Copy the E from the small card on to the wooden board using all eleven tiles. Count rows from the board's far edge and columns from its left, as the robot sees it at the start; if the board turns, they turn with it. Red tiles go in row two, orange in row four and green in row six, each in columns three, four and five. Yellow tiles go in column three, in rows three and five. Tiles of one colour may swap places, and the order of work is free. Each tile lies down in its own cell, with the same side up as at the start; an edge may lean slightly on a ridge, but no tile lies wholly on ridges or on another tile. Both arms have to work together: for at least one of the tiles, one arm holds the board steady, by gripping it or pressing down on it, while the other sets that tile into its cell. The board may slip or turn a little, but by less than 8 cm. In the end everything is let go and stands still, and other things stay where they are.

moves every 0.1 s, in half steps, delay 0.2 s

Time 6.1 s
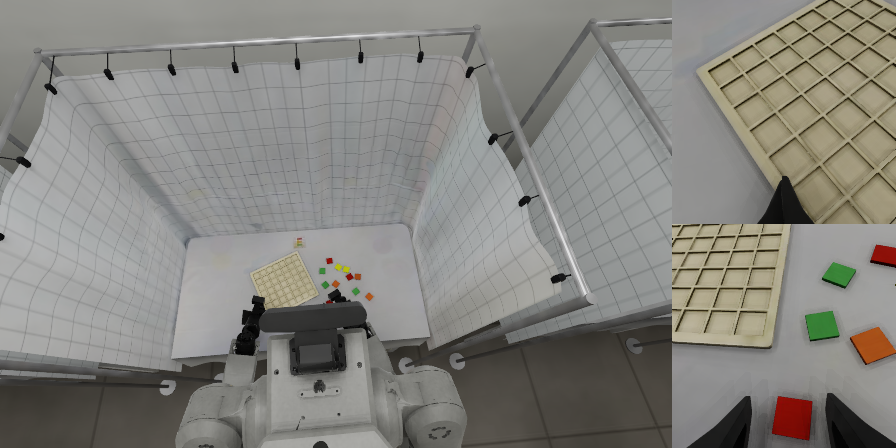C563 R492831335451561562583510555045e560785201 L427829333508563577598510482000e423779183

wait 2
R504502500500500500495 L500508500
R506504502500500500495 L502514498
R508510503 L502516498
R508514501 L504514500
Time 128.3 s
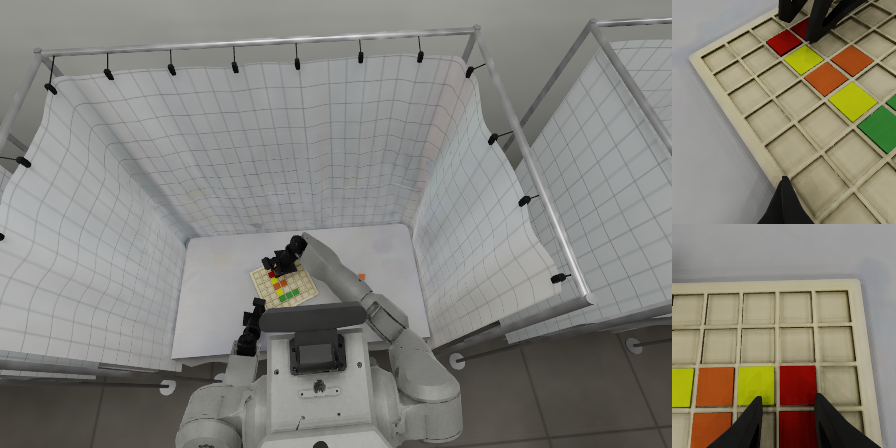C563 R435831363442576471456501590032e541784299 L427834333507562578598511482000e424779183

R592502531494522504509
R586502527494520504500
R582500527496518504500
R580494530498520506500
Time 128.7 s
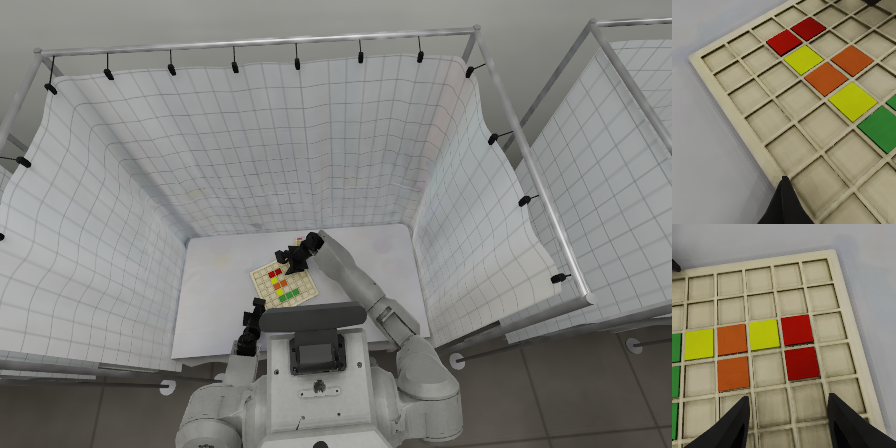C563 R449828367436573476468504595047e550786295 L427834333507562578598511482000e424779183

R558496523500514504500
R561498521500514504500
R570496526498518504500
R584496531498522506500
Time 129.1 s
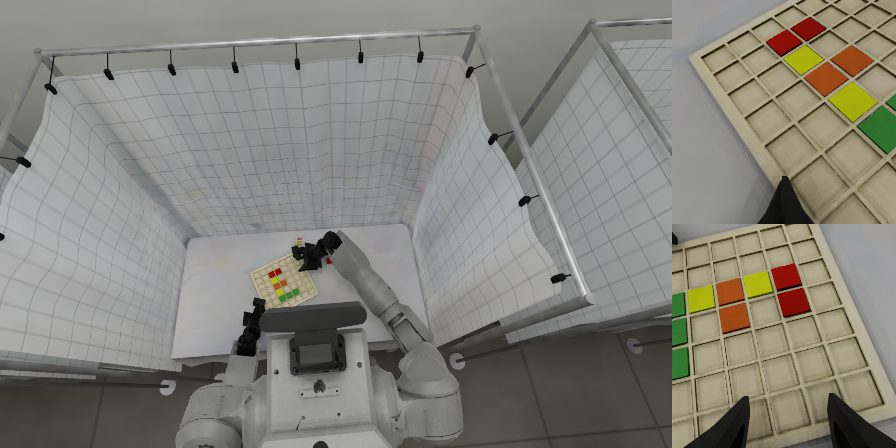C563 R461828370431570481478505597047e558788290 L427834333507562578598511482000e424779183

R564498523500514502500
R568504523498514502500
R568500525498518506500
R568498525499520508500
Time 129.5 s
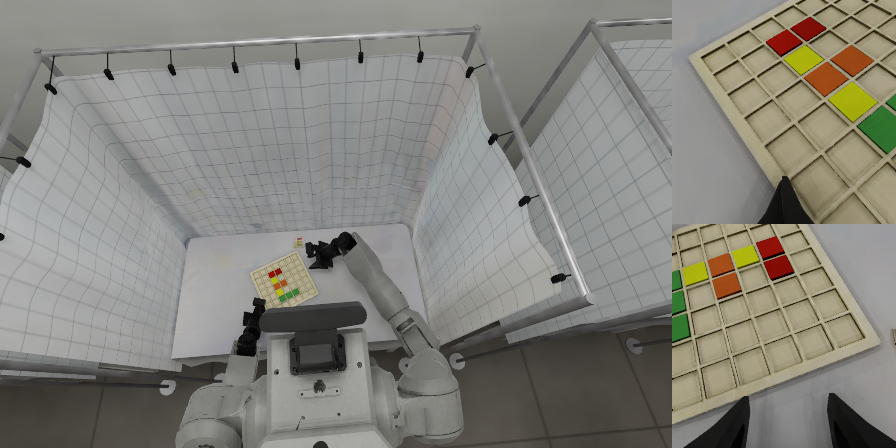C563 R473829374428568487488507599047e564789286 L427834333507562578598511482000e424779183

R551502516500512504500
R549506514500512502500
R543500519500512504500
R540500521502512504500
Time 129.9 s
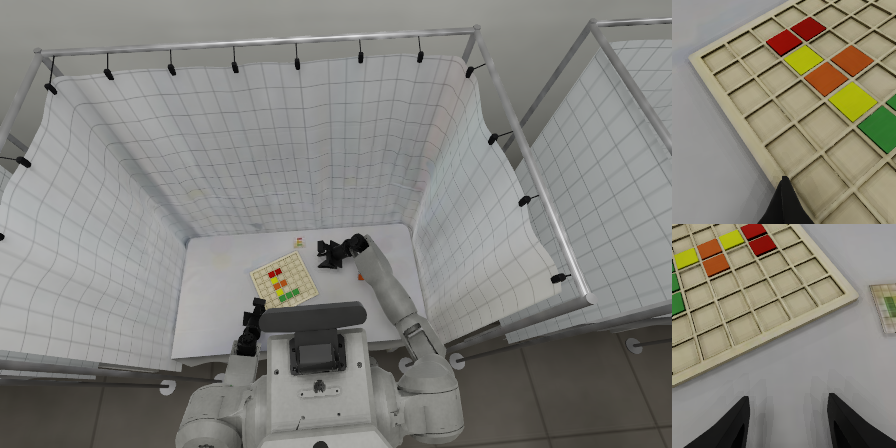C563 R482830376424564492498509600047e568790281 L427834333507562578598511482000e424779183

R533502515502510502500
R529500512500508502500
R527498512500508502500
R527496516502508502500
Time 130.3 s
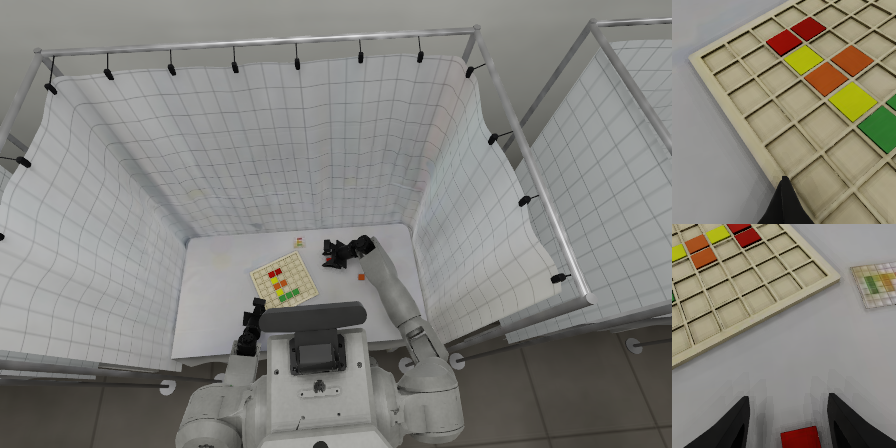C563 R486831377422562497504510599047e569790279 L427834333507562578598511482000e424779183

R527498516502508500500
R525502514502506500500
R523498514
R519494514
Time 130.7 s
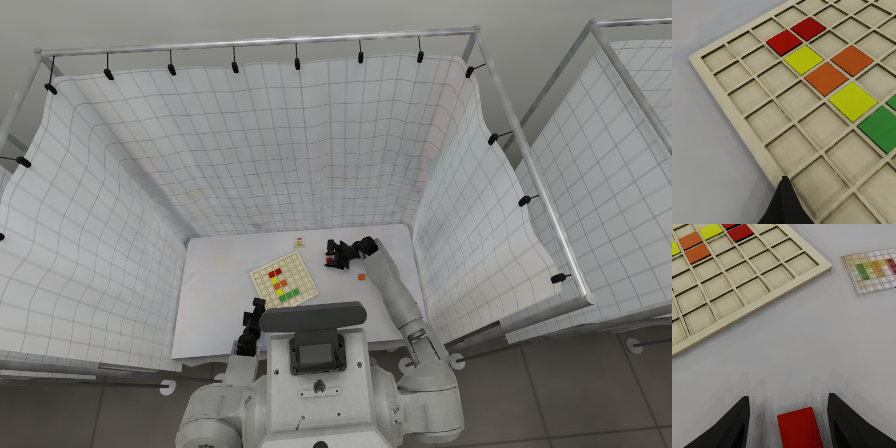C563 R489832378421561499507511599047e570791277 L427834333507562578598511482000e424779183

R515492513
R515492513
R513492513
R511494511
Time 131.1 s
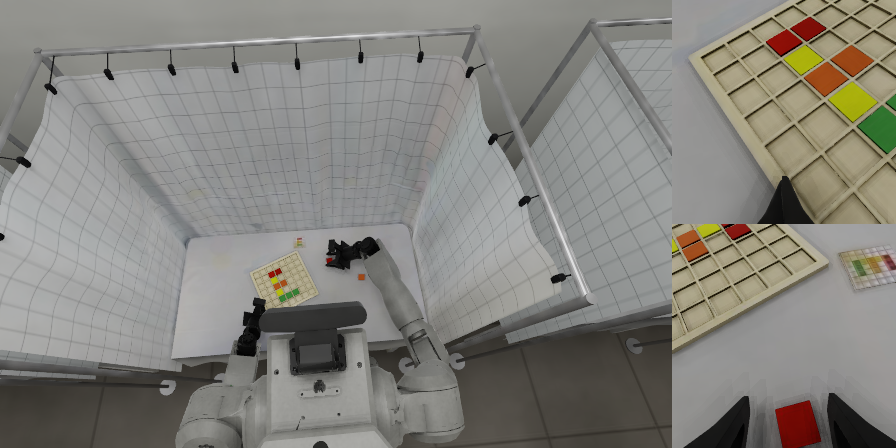C563 R490832378421561500508510599047e570791277 L427834333507562578598511482000e424779183

R506496506
R502498502
hold
hold
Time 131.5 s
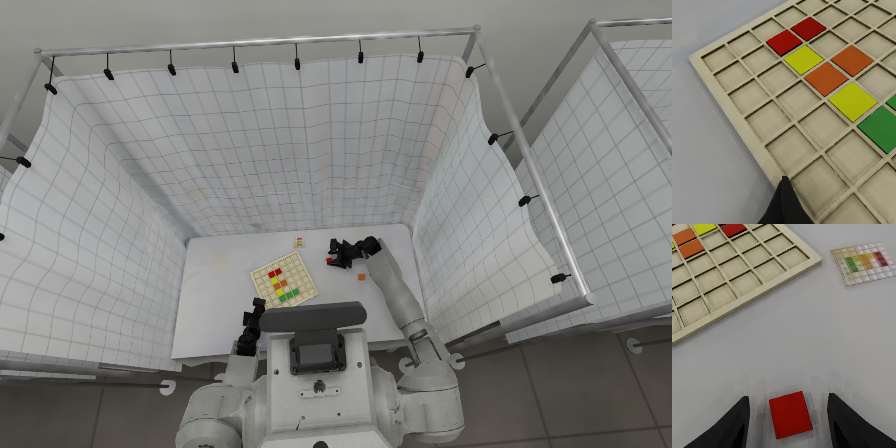C563 R491832379421561501509510599047e571791277 L427834333507562578598511482000e424779183

R496506500500500502495
R492514495500500502495
R490516495
R494512496
R494514494
R494516494
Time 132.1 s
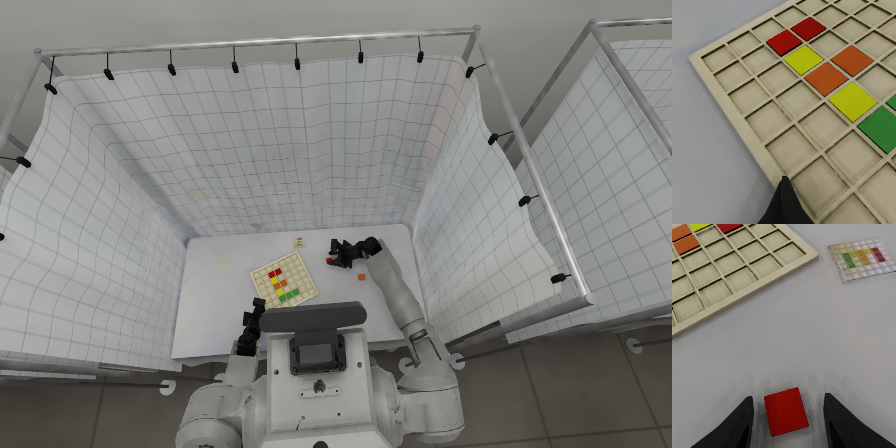C563 R492833380421561502509509599043e571791277 L427834333507562578598511482000e424779183

R496518494
R498516496
R498512496
R496508496498500498473
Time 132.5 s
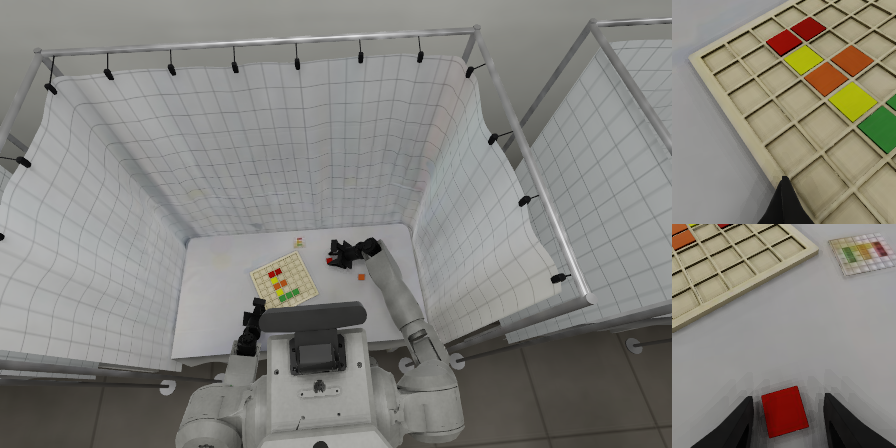C563 R492835380421561502509509599043e570791277 L427834333507562578598511482000e424779183

R496506496498500498473
R496504496498500500486
R496504496498500500493
R496506496498500500493
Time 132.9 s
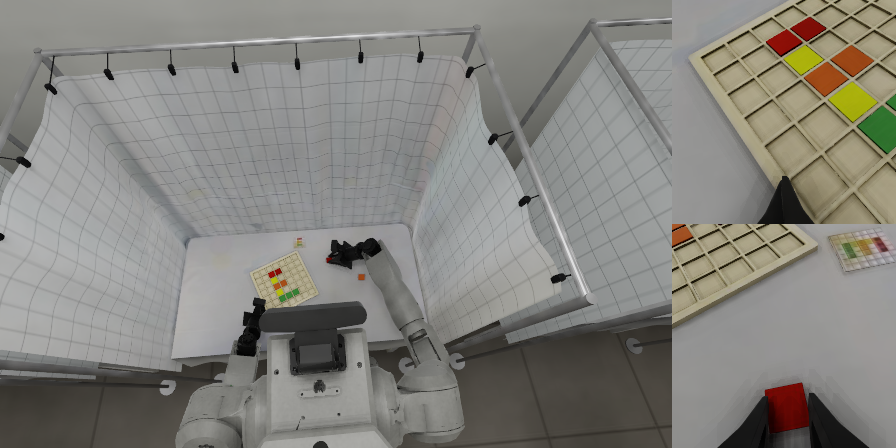C563 R492836380421561502510509599024e570791277 L427834333507562578598511482000e424779183

R496504496500500500493
R496504496
R498504498
R500504498
R500504498
R500504498
R500504498
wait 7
R500484498
R500468498
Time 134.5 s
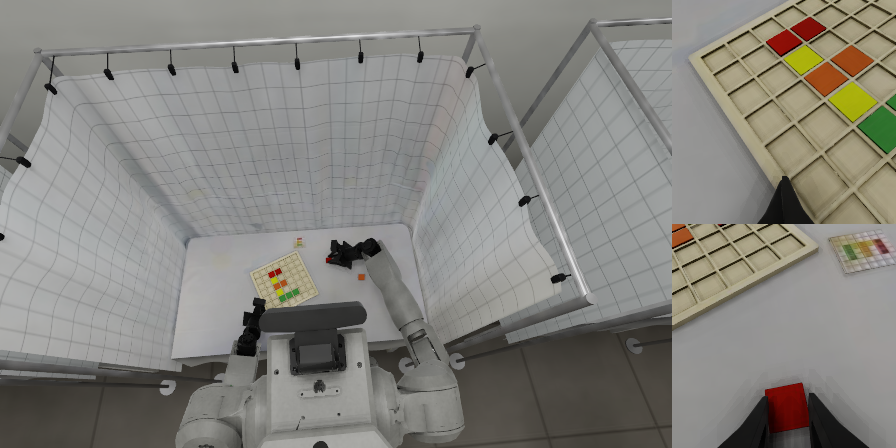C563 R491836380421561502510509599024e570791276 L427834333507562578598511482000e424779183

R486452497500494500490
R474438500504490500490
R451444506508486501490
R437454509510482501490
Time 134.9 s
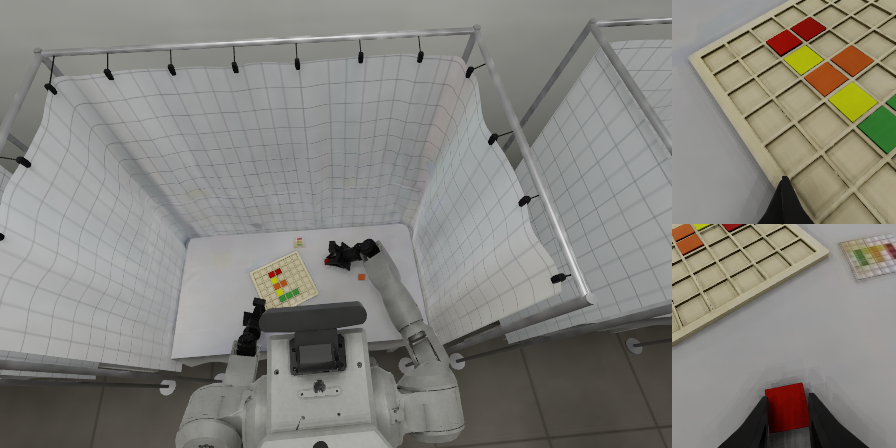C563 R489833377421562500509511599024e569791276 L427834333507562578598511482000e424779183

R441466509508482501490
R433472505506482498490
R433478507508484497490
R431478509508484497490
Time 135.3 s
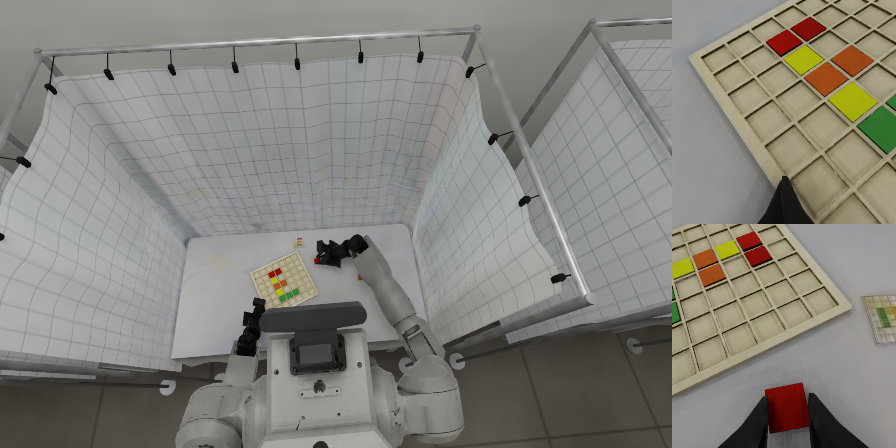C563 R478828376423563494497506600024e566790281 L427834333507562578598511482000e424779183

R427478506508482497490
R427480506510480495490
R433480509508482495490
R439482509509482493490
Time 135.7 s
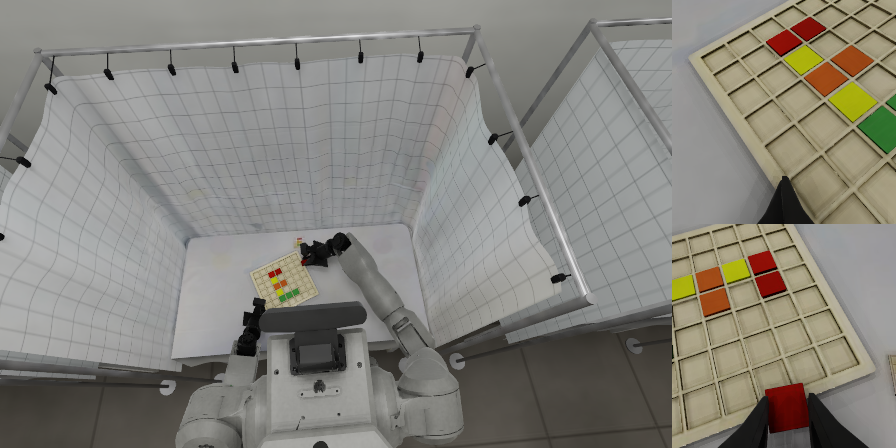C563 R464829374427567488486502599024e559789288 L427834333507562578598511482000e424779183

R447486510511484491490
R463486509509488493490
R475490510506492496490
R481500511506492496490
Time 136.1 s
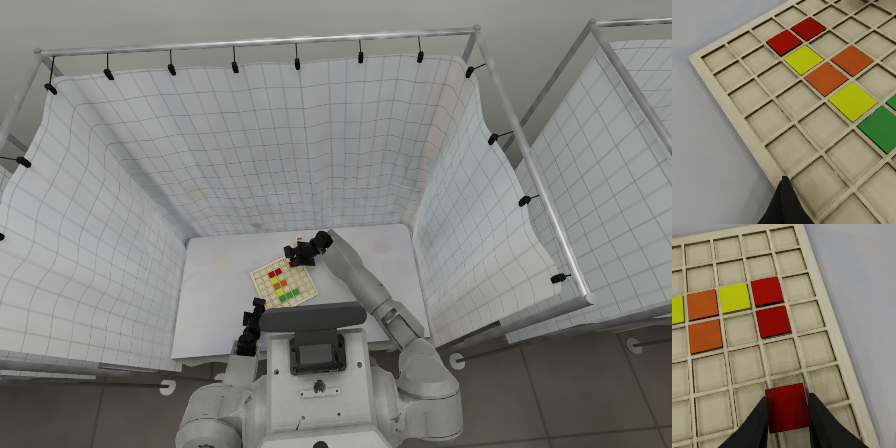C563 R452830373434573484474498597024e552787294 L427834333507562578598511482000e424779183

R491498509504496498490
R494496506
R492496503
R490496501
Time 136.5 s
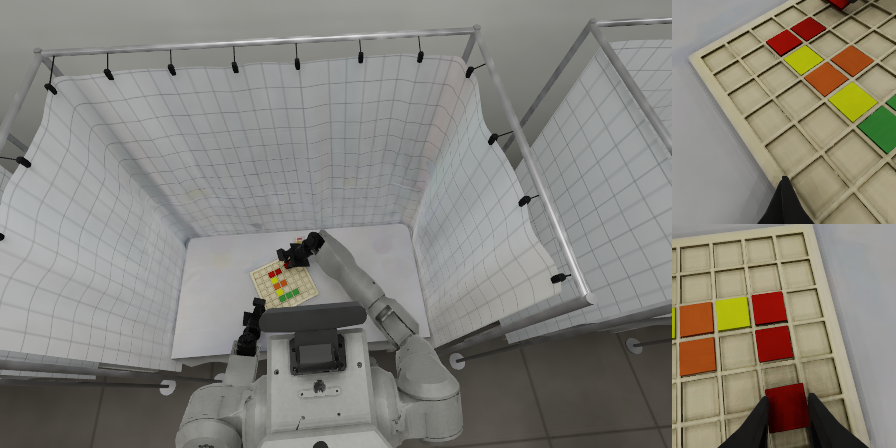C563 R447832372437575482469497595024e548786296 L427834333507562578598511482000e424779183

R494498502
R490498497
R494494500
R494494502
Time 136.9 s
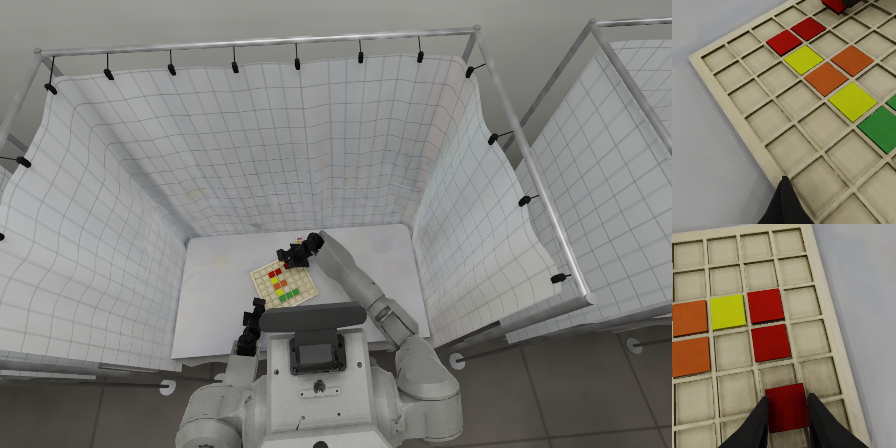C563 R447833372437576483470497595024e548786296 L427834333507562578598511482000e424779183

R494496502
R496492504
R498492504
R500492506
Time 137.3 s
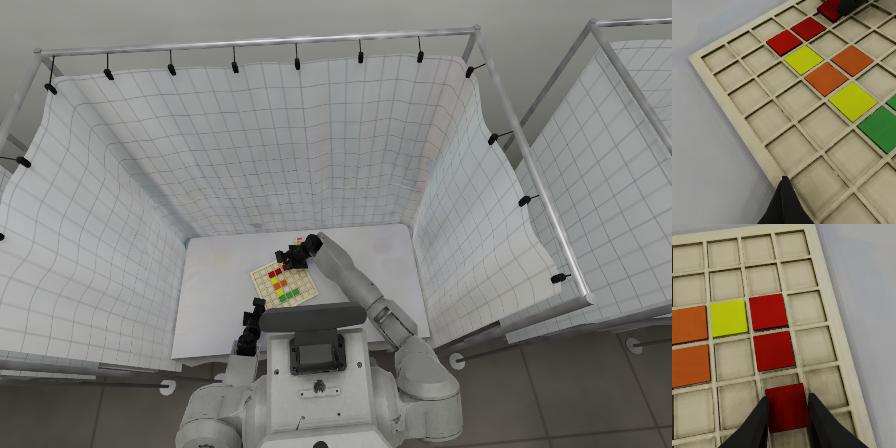C563 R446834371437575483470497595024e547787295 L427834333507562578598511482000e424779183

R502490506
R502490506
R502492506
R502492506
R502492504
R502494502
R500496502
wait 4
R504502498500498500490
R508506495498496500490
R507506492
R503502490
R499502492
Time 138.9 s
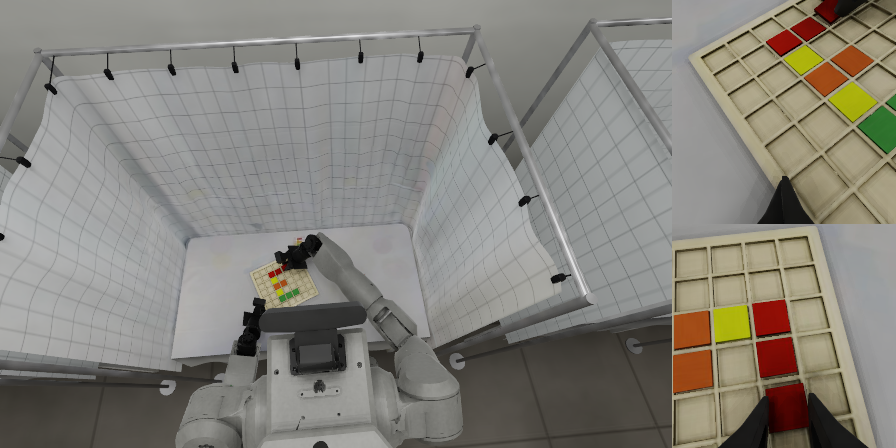C563 R445834370436575482469496595024e547787295 L427834333507562578598511482000e424779183

R495504492
R489504491
R489504491
R494504494
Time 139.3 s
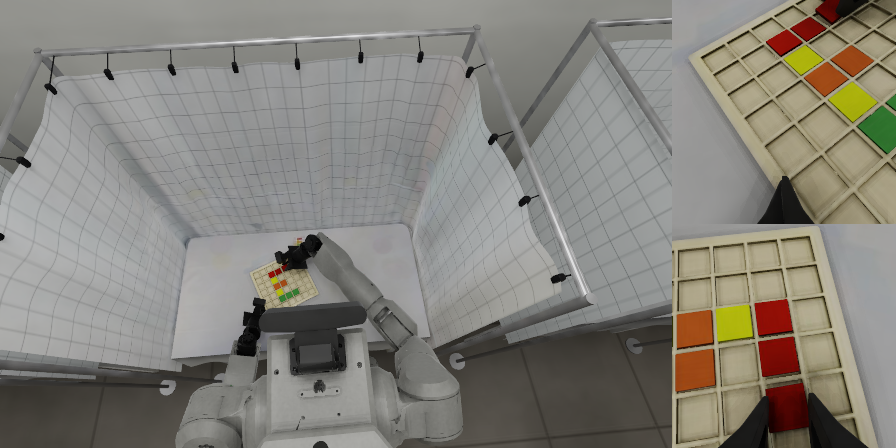C563 R445834370436575482469497595024e547787295 L427834333507562578598511482000e424779183

R496504494
R498504494
R498504494
R498502496
